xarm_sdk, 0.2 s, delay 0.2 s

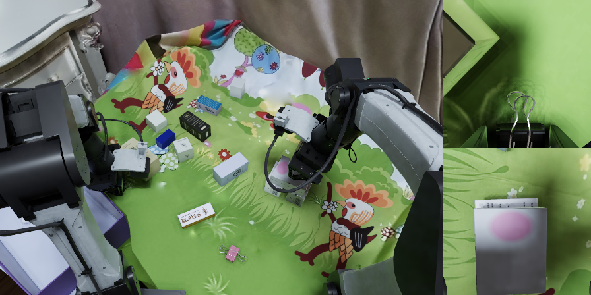R 281 -138 131, 22 25 -94, 89 -45 9, 89. L 272 270 14, 1 -17 -99, -99 -12 1, 39. Camera -118 17 698, 60 2 -80, 4 -100 0
right.set_servo_cartesian([281.5, -137.8, 131.2, 174.8, -18.7, 65.0])
right.set_gripper_position(767)
left.set_servo_cartesian([272.2, 269.8, 14.0, 179.6, -9.9, -82.8])
left.set_gripper_position(340)

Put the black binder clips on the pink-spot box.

right.set_servo_cartesian([279.1, -143.7, 132.2, 175.2, -18.9, 62.4])
right.set_gripper_position(776)
left.set_servo_cartesian([272.6, 270.0, 15.1, 179.6, -9.9, -82.8])
left.set_gripper_position(295)
